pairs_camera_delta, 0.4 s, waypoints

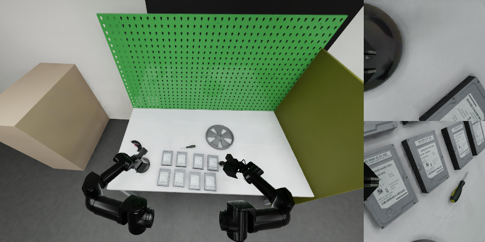R 331 368 1241, -60 10 79, 56 -65 51, 0. L -333 370 1272, 22 35 91, 78 50 -38, 17. Camera 1299, 0 -62 -79

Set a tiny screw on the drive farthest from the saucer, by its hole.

R: position x=+0 y=+0 z=+0 | L: position x=-66 y=+31 z=-5 rotation rx=-2.2 ry=+5.7 rz=+8.9 grip=-6
